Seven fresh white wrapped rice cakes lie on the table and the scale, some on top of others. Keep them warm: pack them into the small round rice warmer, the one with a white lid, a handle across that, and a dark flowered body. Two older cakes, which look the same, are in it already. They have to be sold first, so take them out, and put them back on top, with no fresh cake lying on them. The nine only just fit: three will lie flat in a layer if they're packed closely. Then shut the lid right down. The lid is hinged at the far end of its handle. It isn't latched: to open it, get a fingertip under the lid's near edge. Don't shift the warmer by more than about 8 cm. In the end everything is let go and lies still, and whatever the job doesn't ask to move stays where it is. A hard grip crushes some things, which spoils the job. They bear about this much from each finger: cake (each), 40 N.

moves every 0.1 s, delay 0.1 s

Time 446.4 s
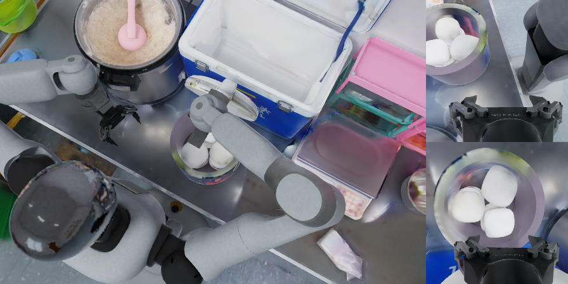C575 R497792343494597522416484551091e553680265 L433795333531590470431500428101e322725345

R500466491501506518488
R501467492501507517488
R501466493501507517488
R502466494501507517488
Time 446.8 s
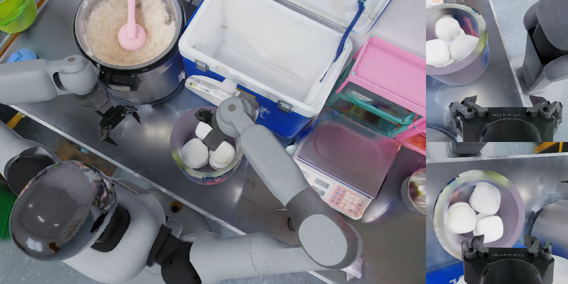C575 R496779338472593523427463558075e561685246 L433795333531590470431500428101e322725345

R504466495502507517488
R505462496501507517488
R505459497501508517488
R508454501501508516488
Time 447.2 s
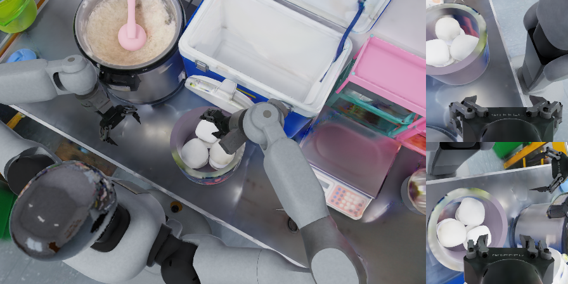C575 R496762335449582528447445565057e565692230 L433795333531590470431500428101e322725345

R509451501501507517488
R511450504502507517488
R512452505501507517488
R517461519501506512488
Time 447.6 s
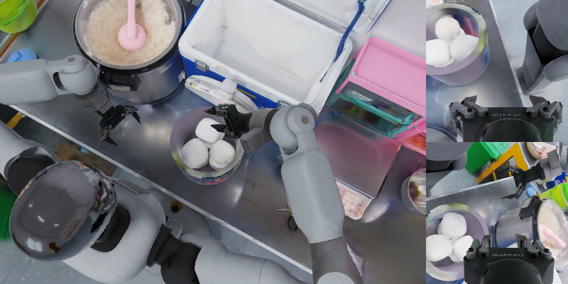C575 R498745335435569533466435568044e566695223 L433795333531590470431500428101e322725345

R523469532501504507488
R522482536500502503488
R521491536500502500488e502497532
R519496534500501500488e503502532
